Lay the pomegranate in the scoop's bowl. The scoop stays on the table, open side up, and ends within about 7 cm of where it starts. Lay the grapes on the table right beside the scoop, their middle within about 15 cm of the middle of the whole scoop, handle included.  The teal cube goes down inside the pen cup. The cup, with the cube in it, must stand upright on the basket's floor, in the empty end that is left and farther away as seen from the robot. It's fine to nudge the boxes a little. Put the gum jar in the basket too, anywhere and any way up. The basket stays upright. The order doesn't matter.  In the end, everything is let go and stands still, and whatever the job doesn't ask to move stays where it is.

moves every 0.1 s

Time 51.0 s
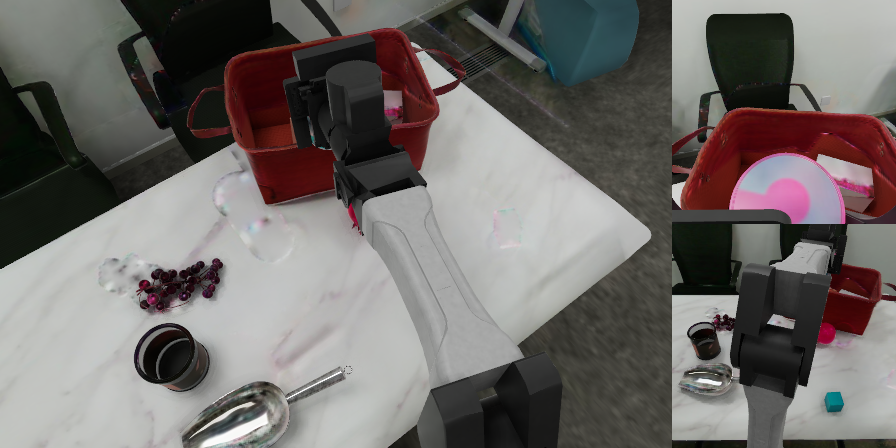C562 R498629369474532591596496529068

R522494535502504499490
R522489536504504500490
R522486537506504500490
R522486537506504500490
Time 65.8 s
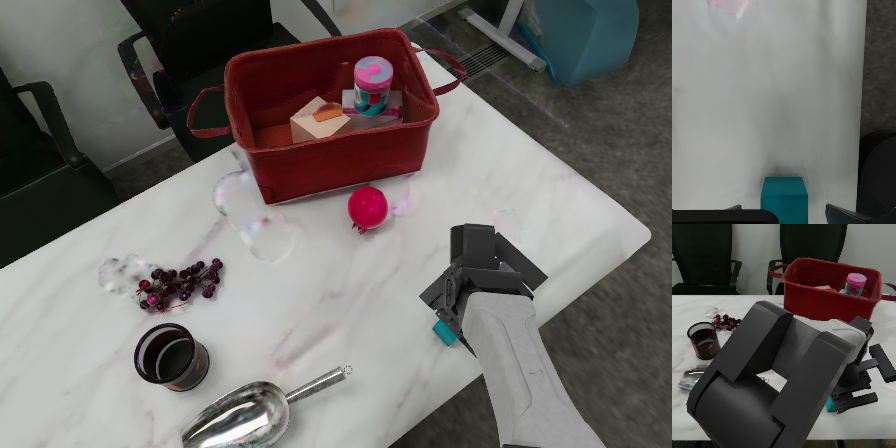C562 R551685299530593523562499422074

R500500499500501500460
R500500499500501500460
R500500499500501500460
R500500499500501500462
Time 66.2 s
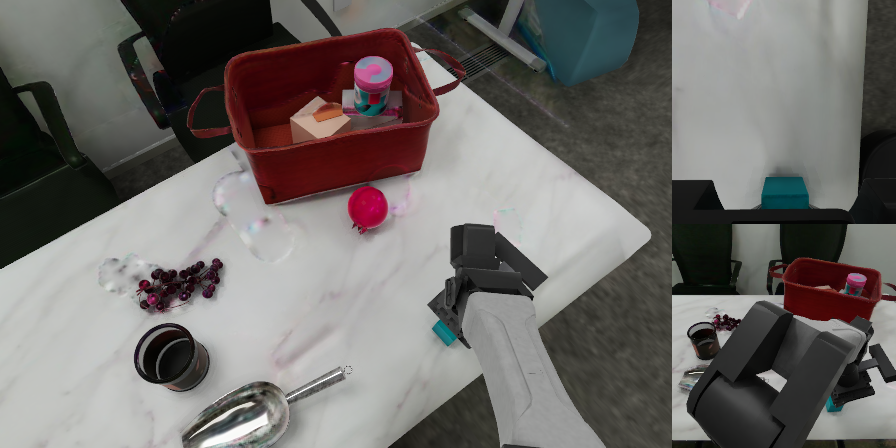C562 R551685299530593523562499422036

R500500499500501500465
R500500499500501500465
R500500499500501500465
R499490501503499500490
R498480503506497500490
R491470504506491499490
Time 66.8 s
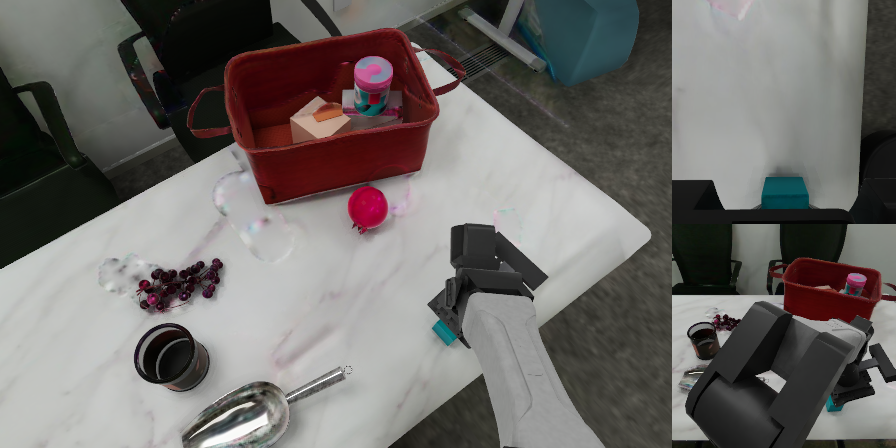C562 R551684300530592524563500422036

R485462505505486499490
R474460503502479498490
R466459503500475498490
R459461501499473499490
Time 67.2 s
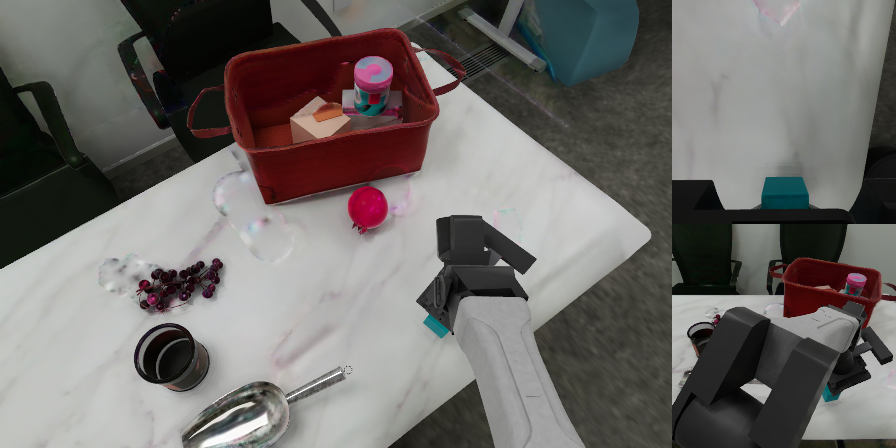C562 R544677301526591531575501434036

R458464497497474499490
R458468494496475498490
R458470492496475498490
R458473490496476498490
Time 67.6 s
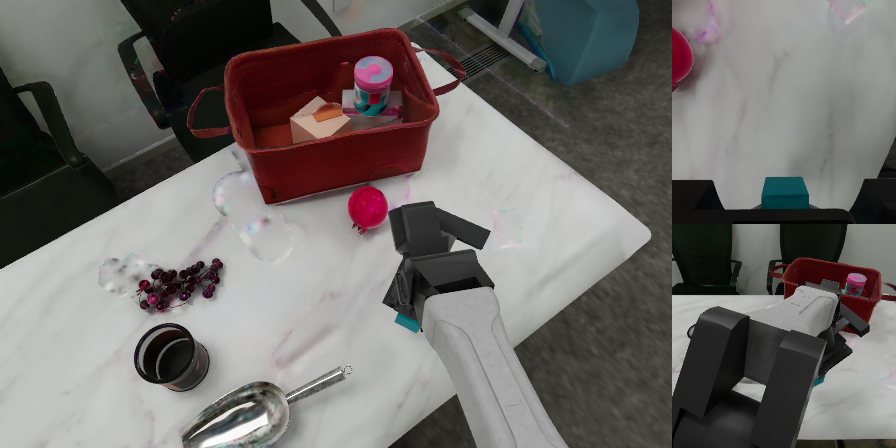C562 R531669301519592534589498455036

R458476490496477498490
R458478490496477498490
R457480491495478498490
R458481491495478498490
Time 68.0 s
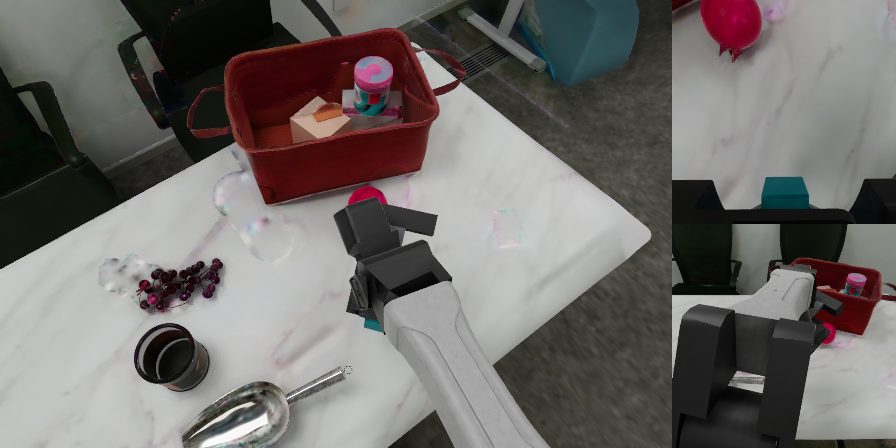C562 R517665299512593535597496476036

R458481490496478498490
R458481489497478499490
R458481489497477499490
R458481489497477499490
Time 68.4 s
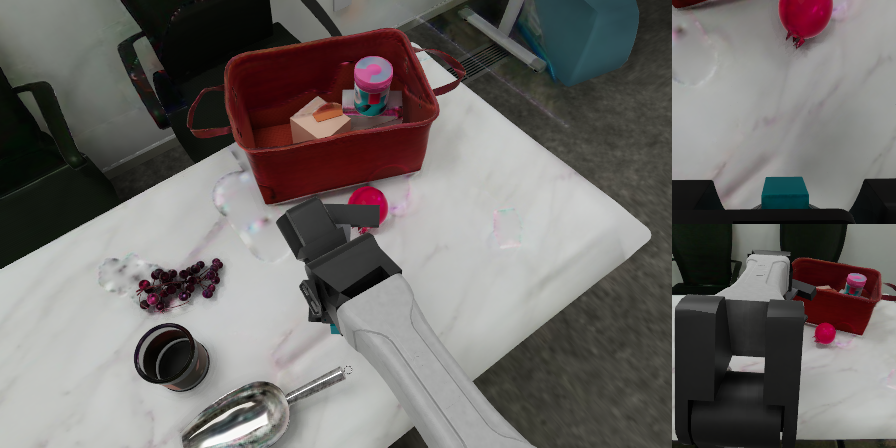C562 R503661297505593535600496498036

R457482490497477499490
R457482488497477499490
R458483488498477499490
R458483487498477499490
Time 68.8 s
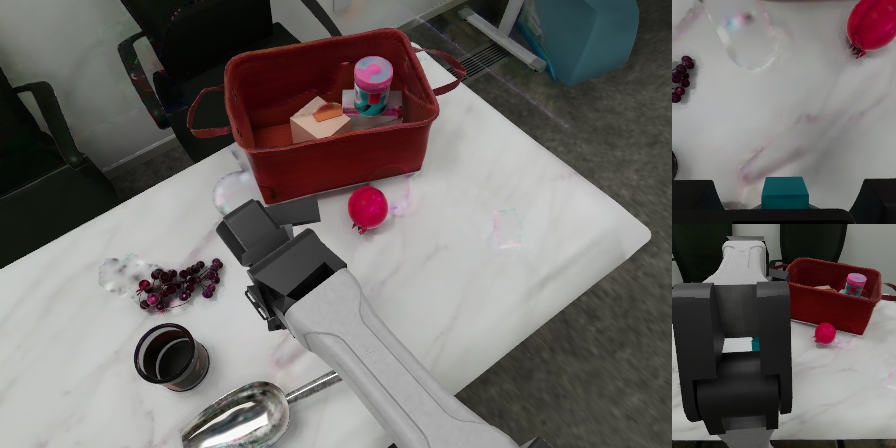C562 R489658295497594534598496519036

R458483487498477499490
R458483487499477500490
R458484487499477500490
R459484486499476500490
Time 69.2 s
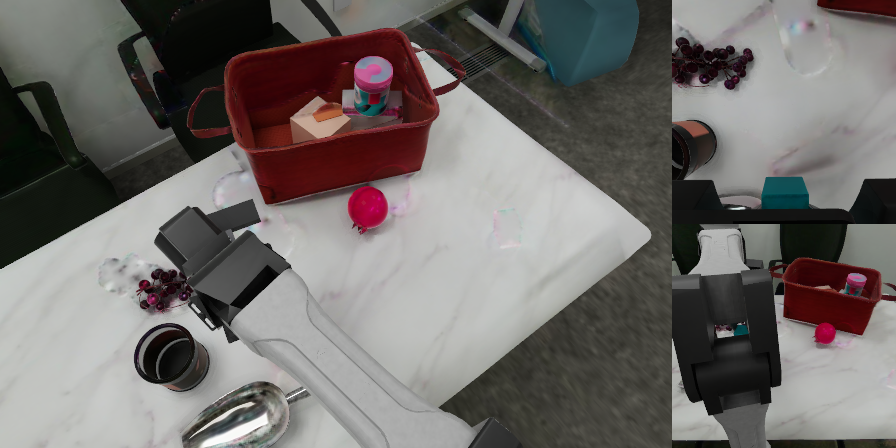C562 R475654292489594532592497540036

R458485487499476500490
R458486486500475500490
R458487485500475500490
R459488485500475501490
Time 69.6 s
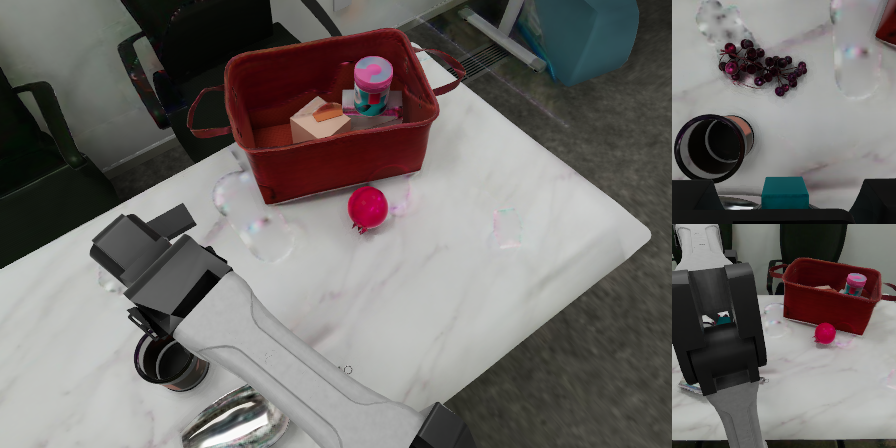C562 R460652289481594529581498559036

R461489486500475501490
R475491489500481500490
R478492489500483500490
R481493490500484499490
